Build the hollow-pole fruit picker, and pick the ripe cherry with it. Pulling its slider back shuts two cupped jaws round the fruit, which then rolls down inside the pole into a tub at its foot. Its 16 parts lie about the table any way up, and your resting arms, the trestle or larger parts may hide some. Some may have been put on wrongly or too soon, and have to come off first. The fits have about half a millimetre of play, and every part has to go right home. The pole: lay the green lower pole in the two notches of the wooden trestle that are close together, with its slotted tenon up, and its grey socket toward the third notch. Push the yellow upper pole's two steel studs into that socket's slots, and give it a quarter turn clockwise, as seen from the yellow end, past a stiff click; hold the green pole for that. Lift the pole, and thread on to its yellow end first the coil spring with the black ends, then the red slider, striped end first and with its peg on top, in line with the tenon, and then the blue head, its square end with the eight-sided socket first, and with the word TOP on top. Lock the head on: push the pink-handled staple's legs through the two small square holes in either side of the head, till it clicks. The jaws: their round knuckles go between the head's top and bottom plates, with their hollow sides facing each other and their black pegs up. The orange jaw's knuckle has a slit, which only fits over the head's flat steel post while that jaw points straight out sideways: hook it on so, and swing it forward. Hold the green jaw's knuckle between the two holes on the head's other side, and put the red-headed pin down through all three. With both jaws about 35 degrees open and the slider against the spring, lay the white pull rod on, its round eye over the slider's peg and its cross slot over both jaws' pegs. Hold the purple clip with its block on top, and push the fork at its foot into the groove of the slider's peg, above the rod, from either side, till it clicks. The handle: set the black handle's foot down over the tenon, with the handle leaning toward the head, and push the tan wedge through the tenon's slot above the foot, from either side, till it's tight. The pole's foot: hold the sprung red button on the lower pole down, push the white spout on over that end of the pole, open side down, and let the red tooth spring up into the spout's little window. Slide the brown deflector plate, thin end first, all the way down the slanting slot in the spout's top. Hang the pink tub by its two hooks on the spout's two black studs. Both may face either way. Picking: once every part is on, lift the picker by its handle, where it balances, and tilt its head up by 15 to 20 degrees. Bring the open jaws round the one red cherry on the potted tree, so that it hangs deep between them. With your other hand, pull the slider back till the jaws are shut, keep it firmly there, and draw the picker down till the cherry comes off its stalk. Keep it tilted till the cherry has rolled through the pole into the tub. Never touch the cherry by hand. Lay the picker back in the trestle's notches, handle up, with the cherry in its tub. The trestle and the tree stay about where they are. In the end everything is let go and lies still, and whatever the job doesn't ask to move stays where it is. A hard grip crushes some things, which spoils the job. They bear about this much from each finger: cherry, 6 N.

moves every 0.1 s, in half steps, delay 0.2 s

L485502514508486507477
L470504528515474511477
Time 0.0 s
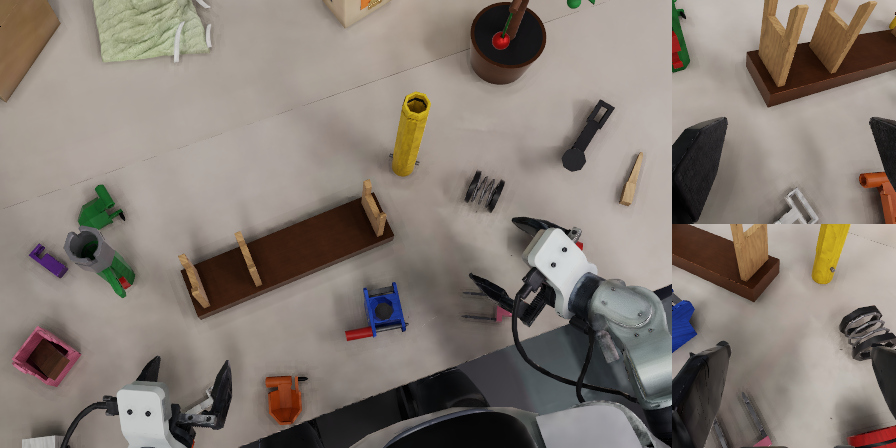C573 R541714309434547558564495576079e585692239 L454714277518542589597479491080e466695196

L459504537520466517487
L459504537521464519500
L459504537521464519500
L459504537521464519500
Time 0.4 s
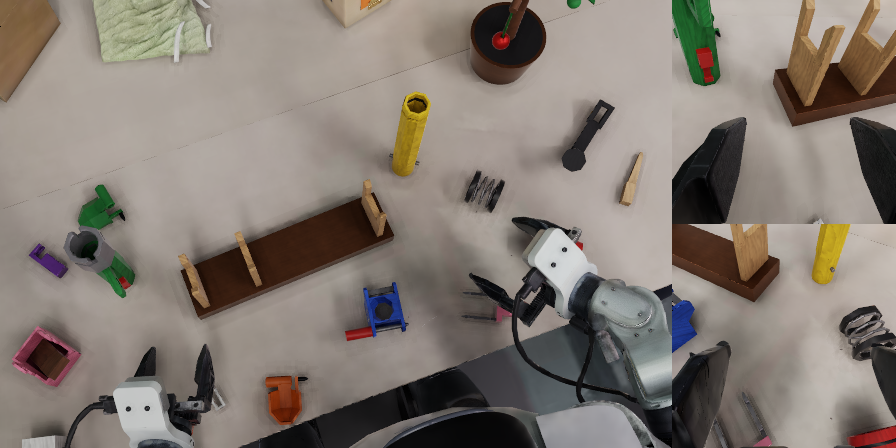C573 R541714309434547558564495576079e585692239 L448715282498533594599485508057e471700199

L458504539521466519500
L460504538521466519500
L465502535519468519500
L471502531515472518500
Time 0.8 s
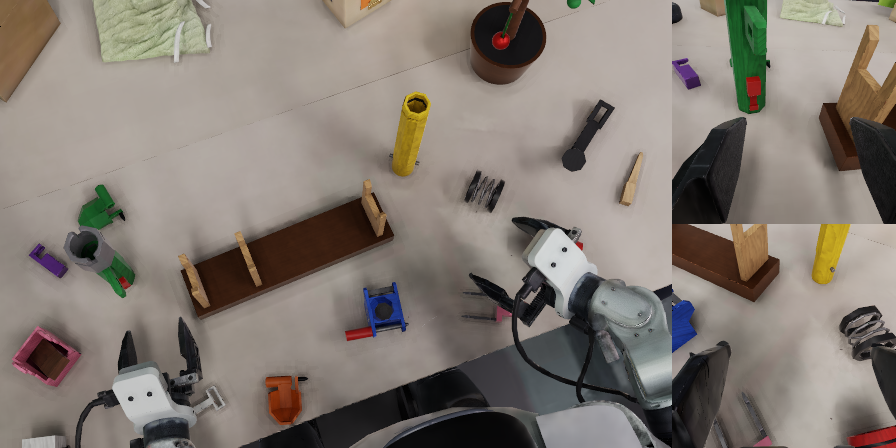C573 R541714309434547558564495576079e585692239 L441716289473519594596493529057e476706206

L479500525512478514500
L490498518509488511500
L495498515508492509500
L494496517508492507500
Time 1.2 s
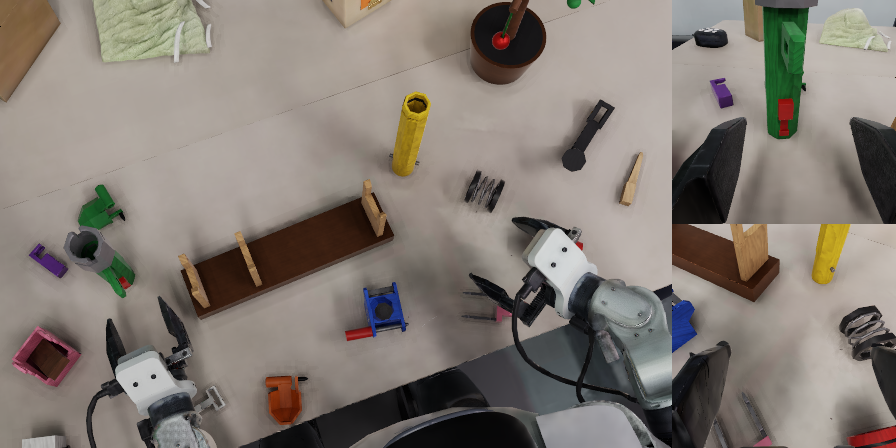C573 R541714309434547558564495576079e585692239 L436717293457510590590498543057e479709213

L494496519508490507500
L494494517508490507500
L494496517508492507500
L496494518510492508500
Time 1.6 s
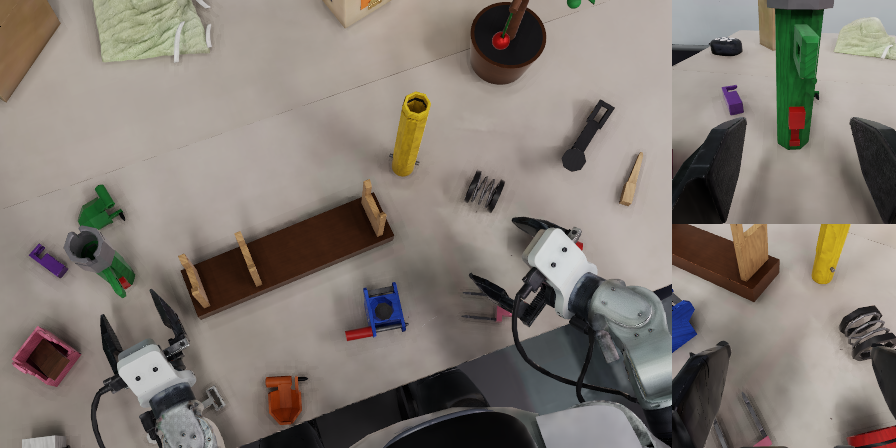C573 R541714309434547558564495576079e585692239 L433718294451505587587499550057e480710216

L499494515506496506500
L501494509
L504492508
L506490508
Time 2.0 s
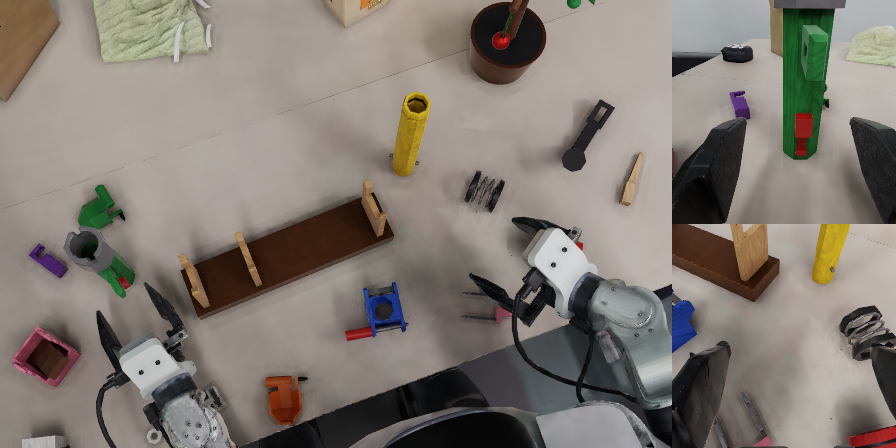C573 R541714309434547558564495576079e585692239 L432718296447502585585500553057e481711219

L508488509
L508490509
L506490508
L504492506
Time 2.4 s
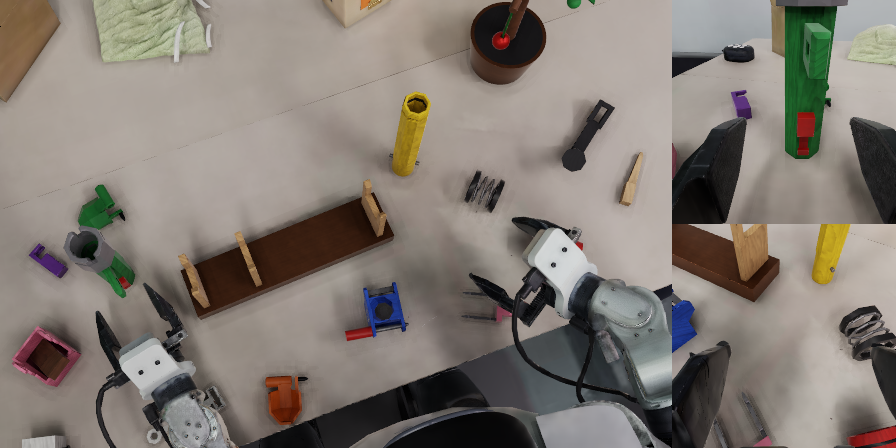C573 R541714309434547558564495576079e585692239 L432718296447502585585500553057e481711219

L503496503
hold
hold
hold
